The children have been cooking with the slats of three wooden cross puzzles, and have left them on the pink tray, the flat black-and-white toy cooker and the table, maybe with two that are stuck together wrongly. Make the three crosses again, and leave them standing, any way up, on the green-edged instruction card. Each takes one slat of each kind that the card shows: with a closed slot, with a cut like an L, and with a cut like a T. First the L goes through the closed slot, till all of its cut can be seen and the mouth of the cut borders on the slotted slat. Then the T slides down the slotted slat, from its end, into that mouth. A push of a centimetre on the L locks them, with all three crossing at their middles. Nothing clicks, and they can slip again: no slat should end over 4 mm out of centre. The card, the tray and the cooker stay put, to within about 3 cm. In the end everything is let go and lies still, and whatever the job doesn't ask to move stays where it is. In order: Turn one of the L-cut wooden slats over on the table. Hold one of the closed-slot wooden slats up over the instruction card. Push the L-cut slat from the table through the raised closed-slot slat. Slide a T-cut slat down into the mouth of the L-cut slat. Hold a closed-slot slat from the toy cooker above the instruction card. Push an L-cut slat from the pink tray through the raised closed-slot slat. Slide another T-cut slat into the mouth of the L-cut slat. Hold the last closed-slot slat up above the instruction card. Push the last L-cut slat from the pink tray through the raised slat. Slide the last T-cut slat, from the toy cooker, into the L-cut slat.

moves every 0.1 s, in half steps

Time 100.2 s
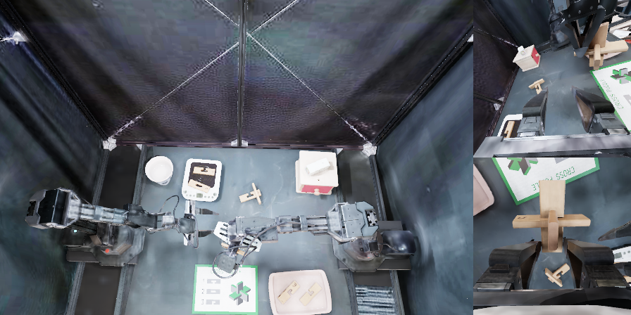C565 R496768294496600499591504460028 L479774314593535508497531405049

R486538480499526506490 L470528549512492529500
R483540477498530508490 L470526557513492532500
R484536480499526506490 L478520548510492527500
R485538478496526507490 L480518553508490527500
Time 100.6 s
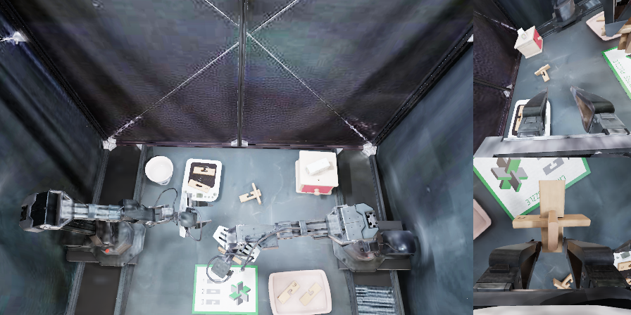C565 R494773289490600499583507445028 L473779323585550516495538407049

R483542476495530511490 L480518559507490530500
R484536482496524509490 L484514550504492526500
R482534479493526511490 L483516556503492530500
R481538477492532515490 L482518561504494534500
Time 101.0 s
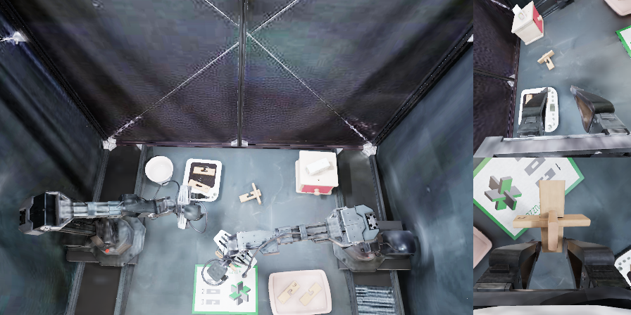C565 R491778284483599498572511432028 L469782332575563522493540409049

R486532482493524511490 L487516548502494527500
R485530478492522515490 L486520552499494531500
R479534477490528518490 L483526558500494537500
R474538471486532525490 L478530567496496544500
